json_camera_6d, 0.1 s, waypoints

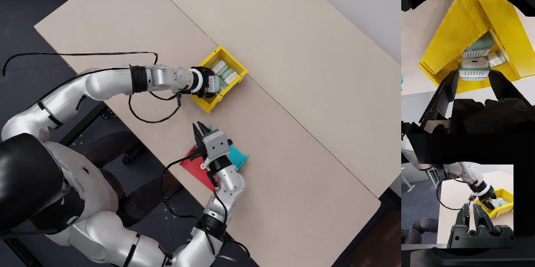R -7 -18 685, -46 -79 40, 89 -42 19, 8. L 35 -147 824, 58 -5 81, -4 -100 -4, 53. Camera 838, -1 -17 -99
{"right": {"position": [-0.007, -0.018, 0.685], "rotation": [-0.020, -0.436, -0.900, 0.887, -0.423, 0.185], "gripper": 0.008}, "left": {"position": [0.035, -0.147, 0.824], "rotation": [-0.812, 0.007, 0.583, -0.036, -0.999, -0.038], "gripper": 0.053}}

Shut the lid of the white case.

{"right": {"position": [-0.007, -0.018, 0.684], "rotation": [-0.024, -0.441, -0.897, 0.884, -0.429, 0.187], "gripper": 0.007}, "left": {"position": [0.035, -0.147, 0.824], "rotation": [-0.817, 0.005, 0.577, -0.035, -0.999, -0.041], "gripper": 0.018}}
